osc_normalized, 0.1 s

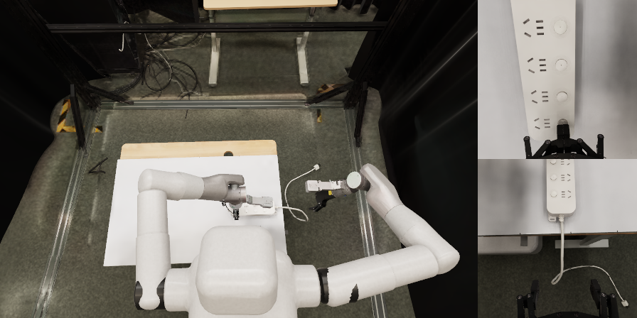R 329 -308 165, 0 50 -86, 100 -1 -1, 69. L 315 11 69, 0 -2 -100, -100 1 0, 0. Camera 12 14 1368, 39 -2 -92, -3 -100 0

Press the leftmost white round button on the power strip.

[-0.001, -0.009, 0.008, 0.000, 0.000, 0.000, -1.00, 0.000, 0.000, 0.000, 0.000, 0.000, 0.000, 1.00]
